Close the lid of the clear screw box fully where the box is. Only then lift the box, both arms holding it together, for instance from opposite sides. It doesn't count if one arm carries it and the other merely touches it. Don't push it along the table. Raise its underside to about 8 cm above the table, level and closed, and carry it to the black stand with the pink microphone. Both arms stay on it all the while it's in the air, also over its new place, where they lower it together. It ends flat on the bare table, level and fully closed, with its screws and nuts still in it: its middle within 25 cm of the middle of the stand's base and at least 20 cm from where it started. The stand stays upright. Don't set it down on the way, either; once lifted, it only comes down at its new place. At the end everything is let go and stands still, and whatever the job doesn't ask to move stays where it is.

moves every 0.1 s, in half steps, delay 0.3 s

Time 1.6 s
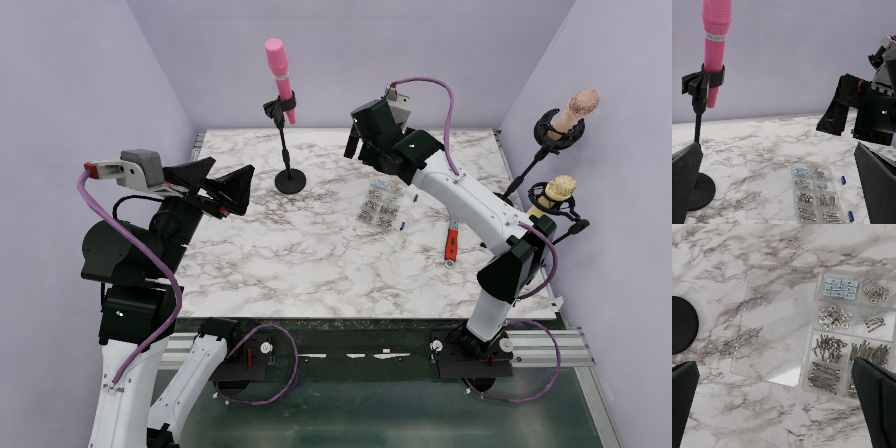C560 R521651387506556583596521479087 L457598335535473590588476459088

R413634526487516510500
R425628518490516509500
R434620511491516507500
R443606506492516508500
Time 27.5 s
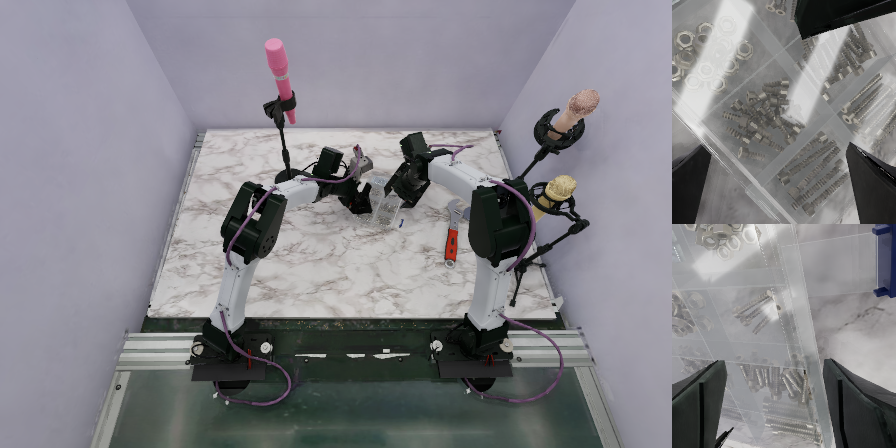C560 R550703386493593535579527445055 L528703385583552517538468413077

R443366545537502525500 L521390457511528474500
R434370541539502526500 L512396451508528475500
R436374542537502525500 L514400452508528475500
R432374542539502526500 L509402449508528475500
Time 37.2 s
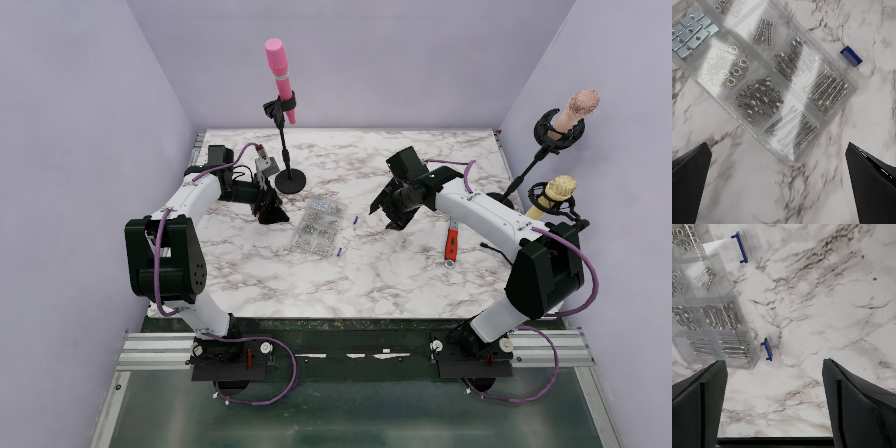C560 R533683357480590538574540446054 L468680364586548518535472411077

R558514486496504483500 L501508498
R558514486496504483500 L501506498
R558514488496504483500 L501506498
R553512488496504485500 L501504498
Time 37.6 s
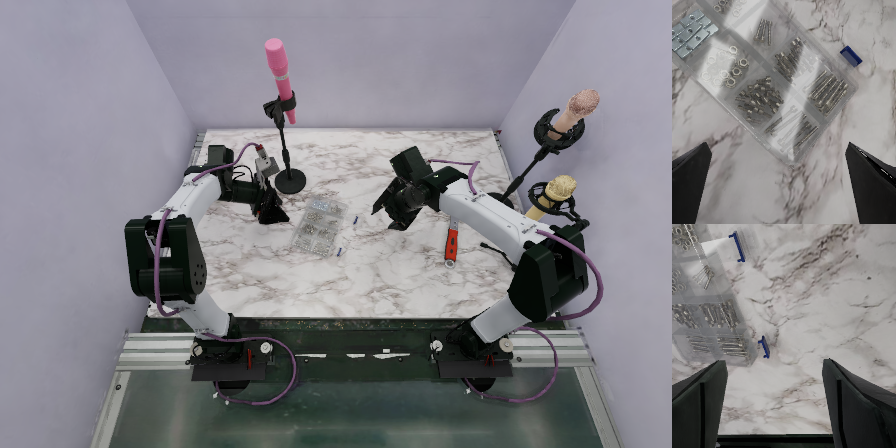C560 R534683357479590538574540446054 L468680364586548518535472411077

R537508494498504488500 L500504500
R521504496499502491500
R509504499
hold
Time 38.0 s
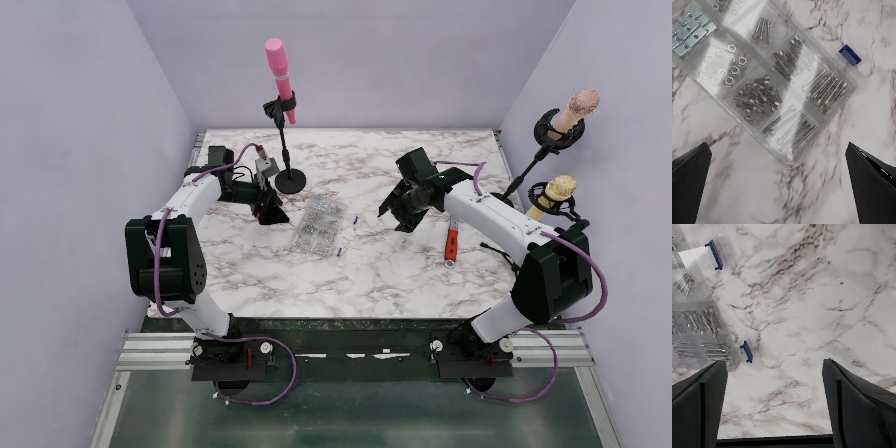C560 R540684355484592537575535445054 L468680363586548518535471411077

hold
R497500503
R497500503
R495500502
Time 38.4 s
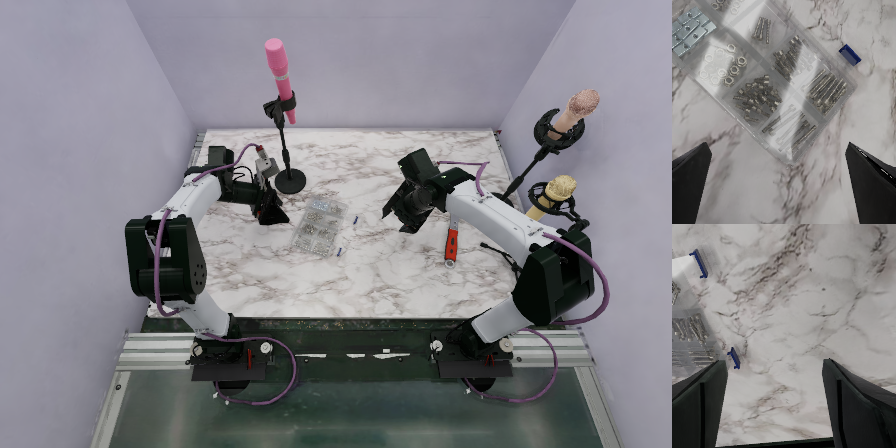C560 R542684355487592537576533444054 L468680363586548518535471411077

R495500502
R495500502
R495500502
R497500503
hold
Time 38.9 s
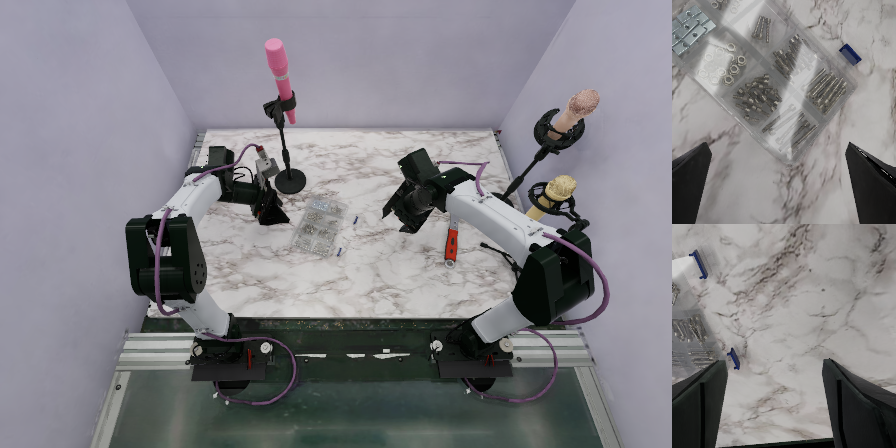C560 R542684355487592537576533444054 L468681363586548518535471411077

hold
hold
hold
hold
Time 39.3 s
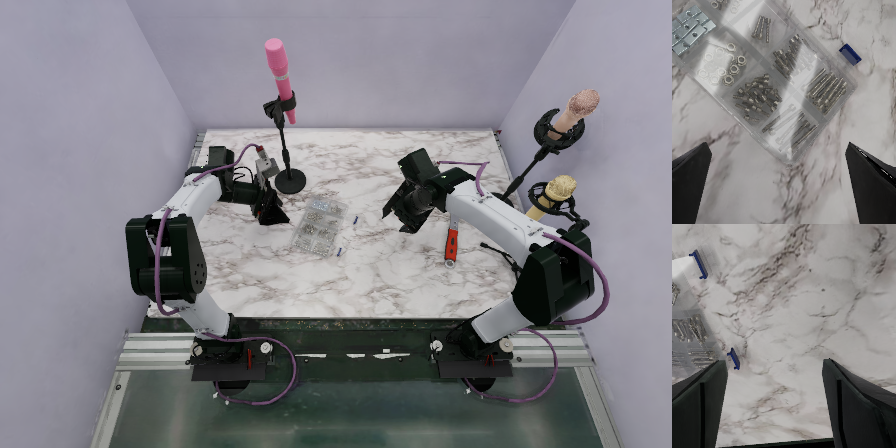C560 R542684355487592537576533444054 L468681363586548518535471411077

hold
hold
hold
hold
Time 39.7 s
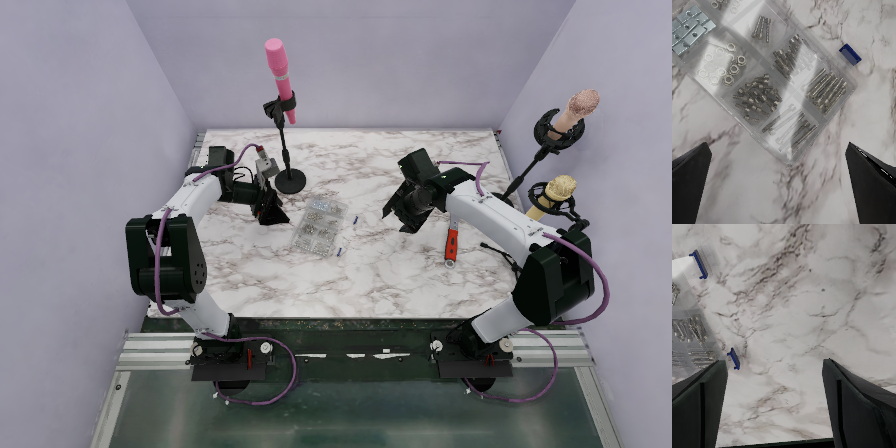C560 R542684355487592537576533444054 L468681363586548518535471411077

hold
hold
hold
hold
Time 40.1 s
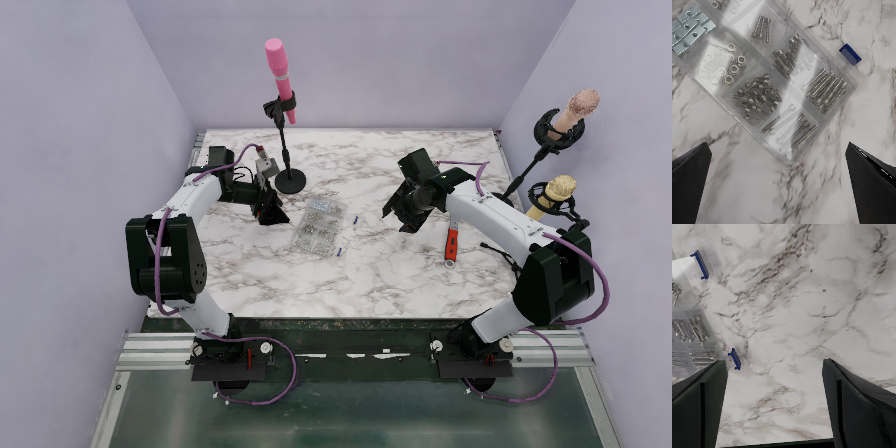C560 R542684355487592537576533445054 L468681363586548518535471411077

done
